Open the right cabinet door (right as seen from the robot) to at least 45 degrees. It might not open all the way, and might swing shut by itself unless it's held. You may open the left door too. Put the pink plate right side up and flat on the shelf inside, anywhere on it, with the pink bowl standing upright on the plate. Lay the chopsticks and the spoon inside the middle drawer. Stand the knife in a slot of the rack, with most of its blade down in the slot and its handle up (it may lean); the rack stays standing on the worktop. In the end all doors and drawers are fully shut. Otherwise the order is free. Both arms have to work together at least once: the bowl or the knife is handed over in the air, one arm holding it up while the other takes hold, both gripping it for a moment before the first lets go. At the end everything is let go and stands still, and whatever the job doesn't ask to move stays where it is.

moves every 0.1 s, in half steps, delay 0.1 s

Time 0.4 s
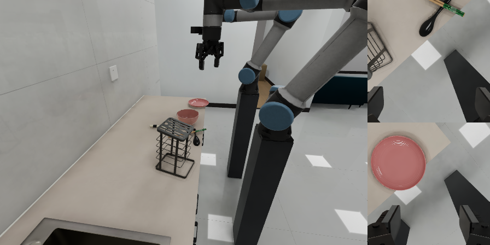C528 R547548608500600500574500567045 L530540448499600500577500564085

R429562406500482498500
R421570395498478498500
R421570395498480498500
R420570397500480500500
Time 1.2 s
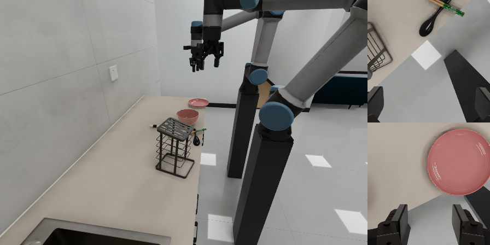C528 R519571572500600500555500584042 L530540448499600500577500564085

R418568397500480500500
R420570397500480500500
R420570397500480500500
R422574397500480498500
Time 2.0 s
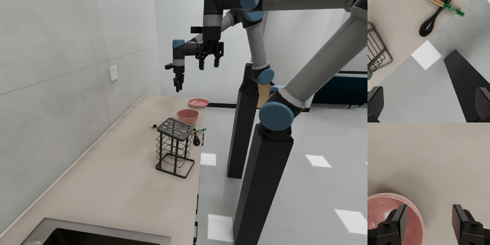C528 R489596536500600500533501594042 L530540448499600500577500564085

R428588404500482498500
R427590406500482498500
R429594406500484500500
R431594408500484500500
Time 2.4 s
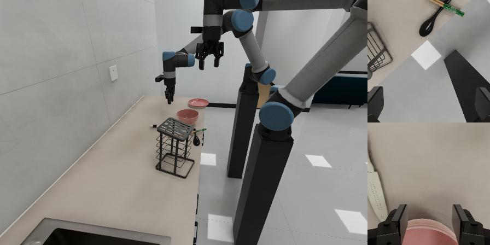C528 R475611519500600500523500597042 L530540448499600500577500564085

R431594408500484500500
R440582420500486498500
R450574431502488498500
R470552454502492498500
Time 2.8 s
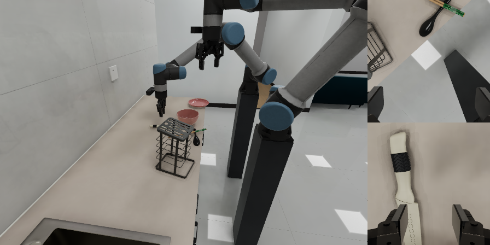C528 R464625504499600499514501599042 L530540448499600500577500564085

R480540469500494498500
R496520487
R501512494
R506506501
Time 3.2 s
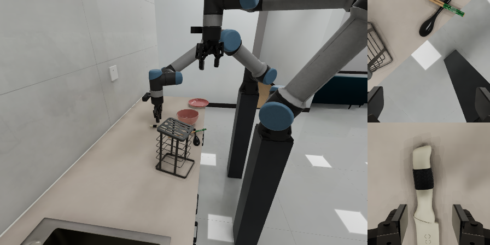C528 R461629500500600499512501599042 L530540448499600500577500564085

R504506501
R504506501
R504506501
R504506501
R504506501
R504504501
R504504501
R504504501
R504504501
R504504501
R504504501
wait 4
R499510496
R497520494
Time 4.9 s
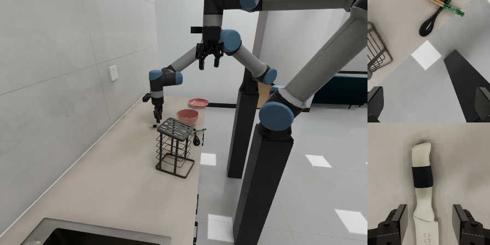C528 R461630500500600500511500599042 L530540448499600500577500564085

R495534491
R495540491502498500500
R495534493
R497524496
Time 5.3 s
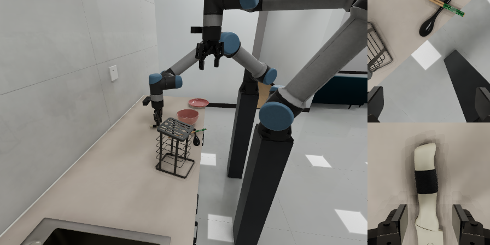C528 R461637499501600501511499599042 L530540448499600500577500564085

R498516500
R498514500
R498512500
R498510500
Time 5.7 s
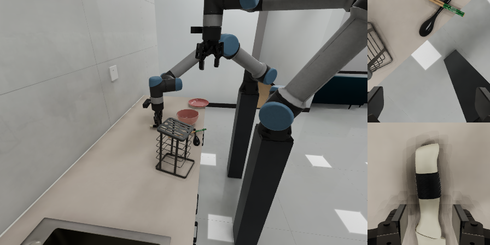C528 R461639498501600501511499599042 L530540448499600500577500564085

R498506500500500502482
R496502499500500502482
R498500500500500500482
R496498499
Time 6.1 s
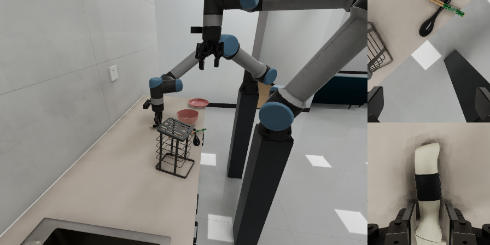C528 R461640498500600500510500599024 L530540448499600500577500564085

hold
hold
hold
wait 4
R500500502500500500482
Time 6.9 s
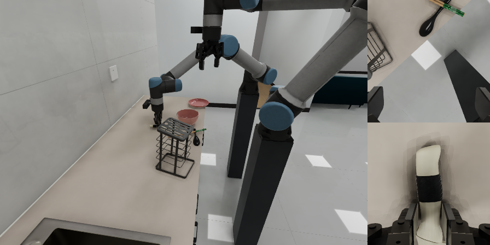C528 R460640498500600500510500599024 L530540448499600500577500564085

R500500502500500500482
R500498502500500500483
R500500500500500500487
R500500500500500500487
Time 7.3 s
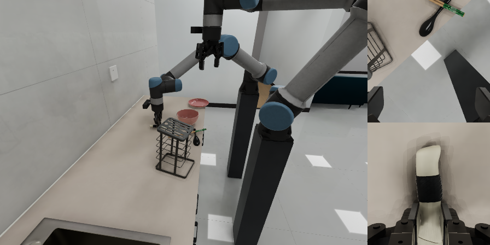C528 R460640498500600500510500599019 L530540448499600500577500564085

R500500500500500500487
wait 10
R492496501 L493508505504496497460
R482494502 L488518513511494493460
R480480499 L470542528524484487460
R484466498 L458558541535478482471
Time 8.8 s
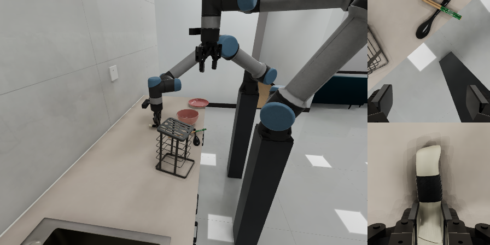C528 R458639498501600500510499599019 L528543450503600506575494566055

R497434494 L440584557548468474486
R501408490 L433596568556464469500
R512388487497494506490 L424606573561462465500
R518388488495486507490 L422604573563460466500
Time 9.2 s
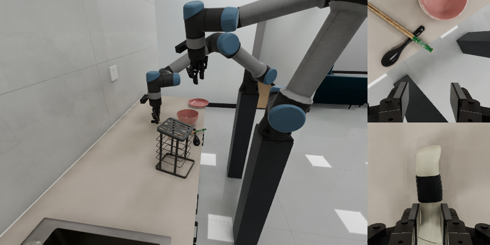C528 R459627497501600501510499600019 L516559461515590540555459572040

R537400493490466515490 L422604571563460466500
R553416497488452519490 L424604571561460463500
R570438501485436524490 L434592562554466469500
R572446501483430526490 L441580553546470474500
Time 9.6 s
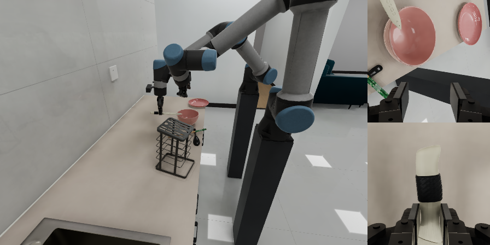C528 R468612497492599493483506598019 L503577474519564574526424560040

R576454504481424526490 L459552535533480482500
R574452505481426526490 L471536524522486487500
R576454506483426526490 L487514508509494495500
R576452506482426528490 L494508503
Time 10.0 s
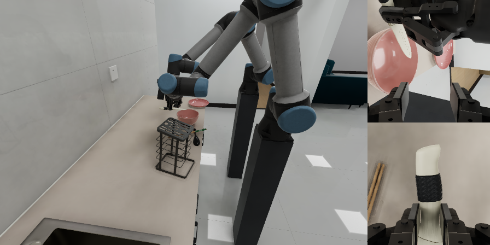C528 R482606498484596476440510579019 L497585480515550585513413548040

R576454506482426528490
R574454505480428528490
R564460506485440522490
R554464505487448521490
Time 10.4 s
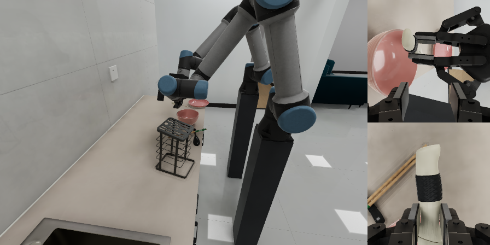C528 R496599499485589458410505544019 L497585480515550585513414549040

R534474504492466513490
R524480503493476509490
R508488501496490503490
R504490501
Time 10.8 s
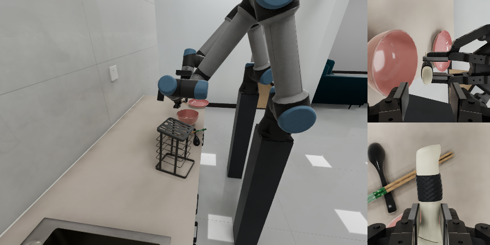C528 R501597500487587452404501527019 L497585480515550585513414549040

R498492500
R498494500
R498494500
R498494500
R498494500
R498494500
R498496500
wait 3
L501506510
L503512521
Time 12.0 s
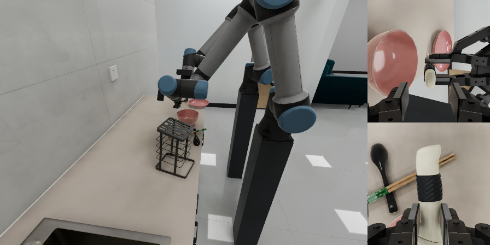C528 R501596499487587452404501527019 L497585480515550585513414549040

L509524539500500498500
L513530552
L515532556
L514530550
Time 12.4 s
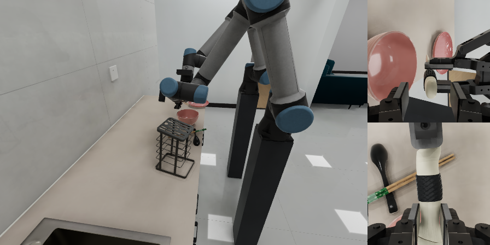C528 R501596499487587452404501527019 L498590487515550585513413548040

L510522536
L509516527
L506508513500502498482
L505506507500502498482
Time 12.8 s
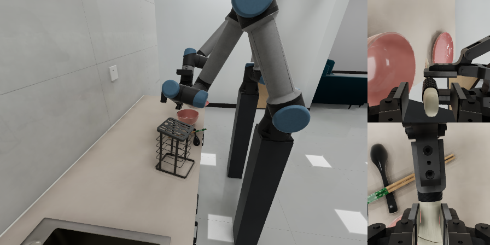C528 R501596499487587452404501527019 L499593492515550585512413548039

L504502502500500498467
L504500502500500500481
L504500502500500500485
L504502502500502500491
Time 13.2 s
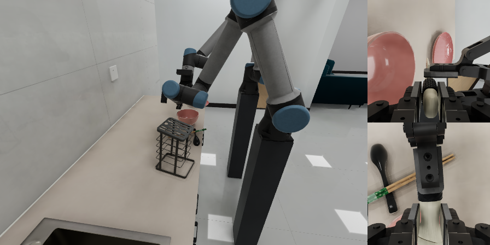C528 R501596500487587452404501527019 L499593492515550585512413548015

L504500502498500500491
L504500502498502500491
L504502502
L504502502
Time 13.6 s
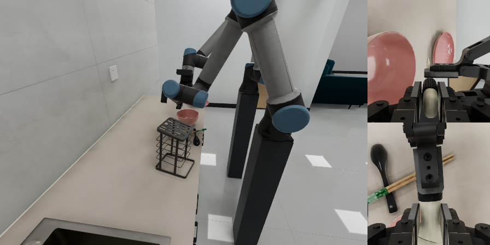C528 R501596500487587452404501527019 L499593492515550585512414549015

L504500501
L504500501
L504500502
L504500502
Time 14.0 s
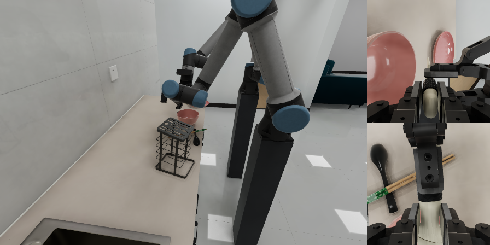C528 R501596499487587452404501527019 L499593492516550585513414549015

L504500502
L504500502
L504500502
L504500502
L504500502
R500498500500500500523 L504500502
R500498500500500500523
R500498500500500500523
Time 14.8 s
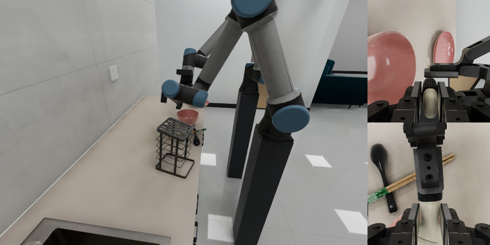C528 R501596500487586452404501527027 L499593492516550585512414549015

R500498502500500500515
R503490506
R504480513
R511464524502500500500
